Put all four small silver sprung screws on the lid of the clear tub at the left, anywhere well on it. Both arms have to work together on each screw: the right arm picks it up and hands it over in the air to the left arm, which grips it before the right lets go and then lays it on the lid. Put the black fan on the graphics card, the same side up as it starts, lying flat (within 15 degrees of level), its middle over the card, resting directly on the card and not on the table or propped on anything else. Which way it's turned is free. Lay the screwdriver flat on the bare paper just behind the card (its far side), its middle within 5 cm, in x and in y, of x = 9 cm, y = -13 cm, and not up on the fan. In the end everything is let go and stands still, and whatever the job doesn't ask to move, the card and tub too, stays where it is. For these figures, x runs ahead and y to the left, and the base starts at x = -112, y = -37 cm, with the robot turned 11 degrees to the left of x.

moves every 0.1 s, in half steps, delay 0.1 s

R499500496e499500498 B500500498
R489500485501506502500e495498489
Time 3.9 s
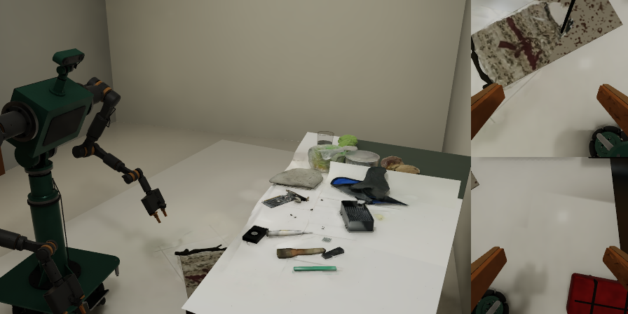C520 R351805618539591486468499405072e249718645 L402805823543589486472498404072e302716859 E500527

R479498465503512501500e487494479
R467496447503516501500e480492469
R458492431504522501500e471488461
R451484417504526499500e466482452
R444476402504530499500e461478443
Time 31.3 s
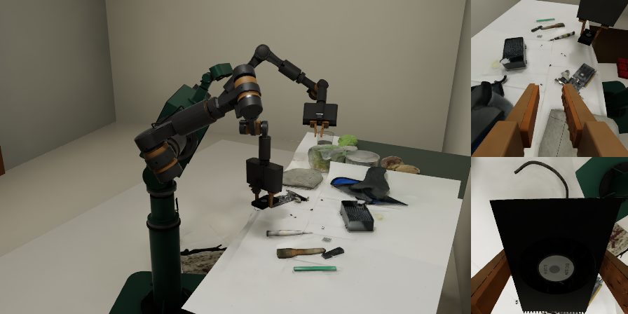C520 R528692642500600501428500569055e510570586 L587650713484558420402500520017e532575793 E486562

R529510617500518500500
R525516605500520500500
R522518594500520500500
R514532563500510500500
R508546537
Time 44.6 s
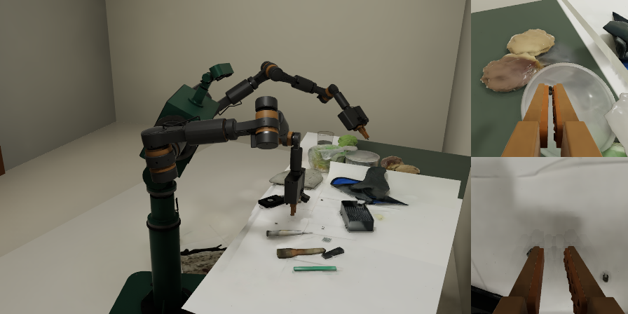C520 R555703641500600500466500406014e525592582 L657673776550569448428501431003e546601801 E486562

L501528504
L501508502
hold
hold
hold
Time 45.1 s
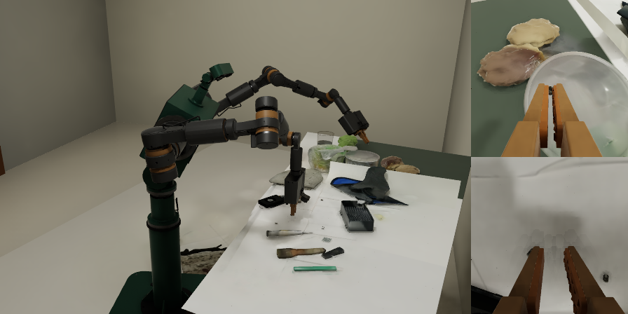C520 R555703641500600500466500406014e524591582 L657679778550570449428501431003e548607802 E486562

hold
R482494489 L503518495
R463488476 L505538490
R450484468 L503544495
R443484466 L499542498
R440484464500502500500 L499530498
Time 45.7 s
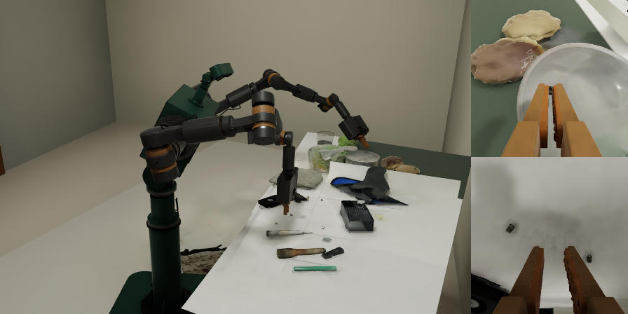C520 R547701638499600501467501406014e521587578 L658685777550570449428501431003e549611802 E486562

R440482464 L499524498
R462500472 L500510500500500500514
R484520482 L500504500501500502514
R497524490 L500500500500500500507
R504520499 L500500500
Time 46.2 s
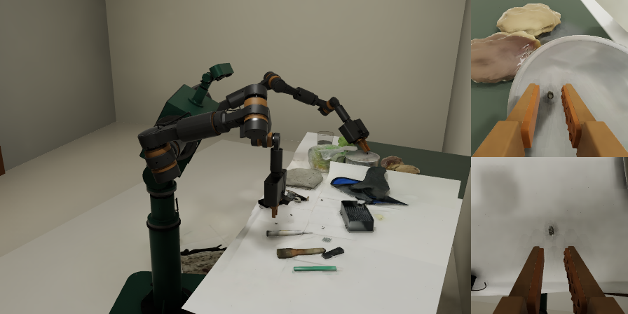C520 R537701631500600501466501406014e516581573 L658688776550570448428501431016e550613802 E486562

R504510501 L500498500
hold
L500478500
L500458500
L502454499
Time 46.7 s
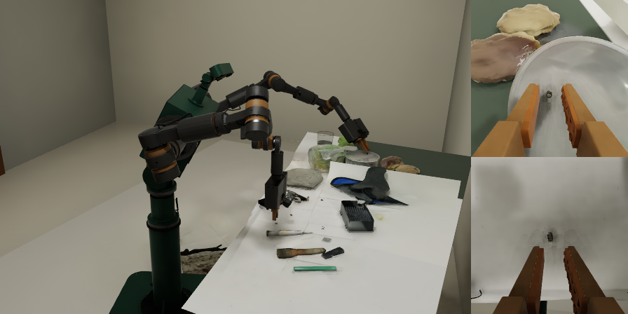C520 R538703631500600501466501406014e517582573 L658686776550570448428500431016e549612802 E486562

L500460500
L500478500
L502492499
hold
hold
